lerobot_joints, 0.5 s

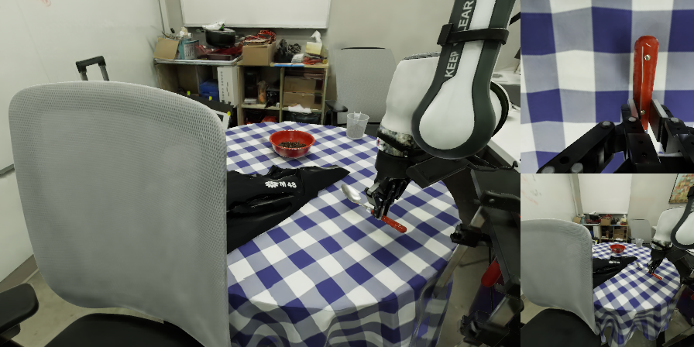R joints -24 40 0 -146 -4 185 14, 361 -156 52, -1 2 -100, 55 83 1, 16. Camera 393 414 470, 38 -76 -53, -90 -44 0
{"j1.pos": -24.4, "j2.pos": 40.4, "j3.pos": -0.2, "j4.pos": -145.6, "j5.pos": -4.1, "j6.pos": 185.3, "j7.pos": 13.8, "grip.pos": 18}

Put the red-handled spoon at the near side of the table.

{"j1.pos": -16.1, "j2.pos": 45.0, "j3.pos": -5.8, "j4.pos": -147.8, "j5.pos": -15.8, "j6.pos": 193.2, "j7.pos": -3.0, "grip.pos": 0}
